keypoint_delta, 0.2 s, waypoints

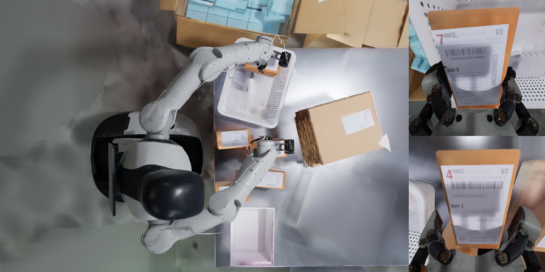R 332 1868 -126, 26 97 1, 3 0 -100, 120. L 301 1862 305, 20 98 -7, -28 -1 -96, 90. Camera 2000, 0 100 -3, 100 0 0

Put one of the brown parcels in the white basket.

R499505500499500500500500500 L500505500511501540488501463
